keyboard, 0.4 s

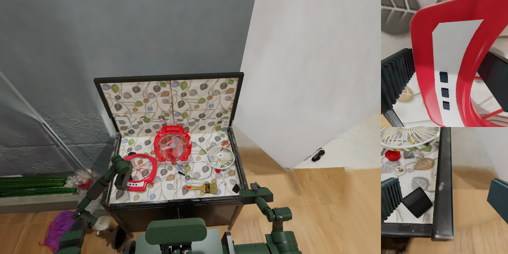R 332 1103 521, -6 61 79, 100 -2 9, 86. L -379 1175 564, 0 100 0, 14 0 99, 63. Camera 1207, 0 75 66, 100 0 0

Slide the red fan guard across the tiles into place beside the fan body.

L> a2 f1 w85 q10 x41
